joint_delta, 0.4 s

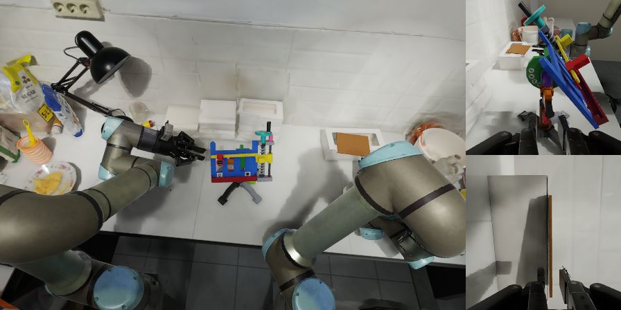R joints 27 -60 125 -66 32 -89, 557 -566 87, 100 -9 1, -1 0 100, 20. L joints 80 -86 129 -160 -146 -120, 444 93 241, 9 -86 -50, -100 -10 -1, 27. Camera -96 -38 1053, 56 2 -83, 6 -100 2

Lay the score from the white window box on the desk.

R529511475515529500499 L500500500500500500499
